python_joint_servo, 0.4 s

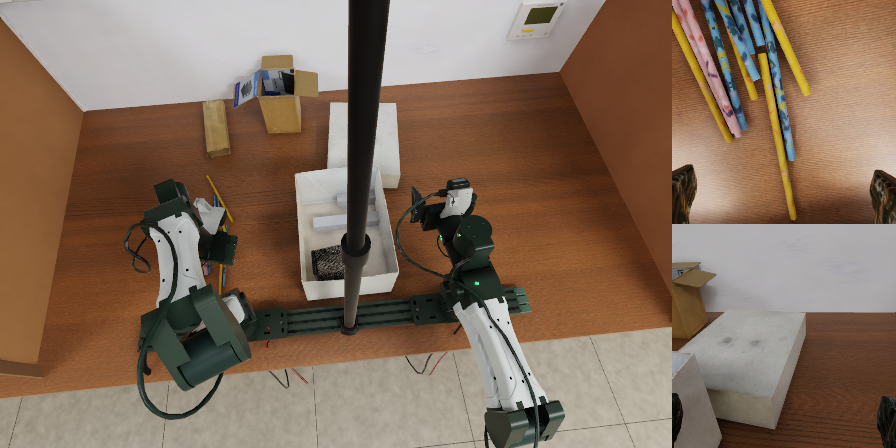R joints 6 0 0 -5 0 4, 240 -217 188, 99 12 -8, 12 -99 -5, 93. L joints 21 60 40 -62 2 32, 159 305 107, 13 2 -99, -17 -98 -4, 86. Camera -190 34 890, 46 -3 -89, -9 -100 -2
right.servo_j([0.112, 0.005, -0.002, -0.086, -0.007, 0.061])
right.gripper.move(0.093)
left.servo_j([0.368, 1.053, 0.693, -1.087, 0.027, 0.555])
left.gripper.move(0.086)

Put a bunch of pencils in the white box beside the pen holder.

left.servo_j([0.582, 1.109, 0.662, -0.975, 0.079, 0.608])
